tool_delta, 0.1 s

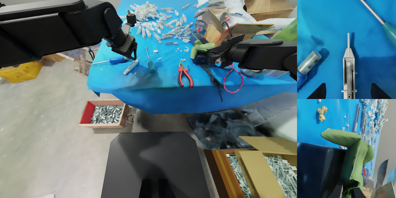R 274 227 374, -39 40 83, -17 -91 37, 9. L -88 242 365, 22 91 35, 84 0 -54, 49. Base. Camera 306, -1 88 48, 100 1 0

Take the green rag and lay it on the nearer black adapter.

R500497497501500499491 L500500500500500500501 B500500500
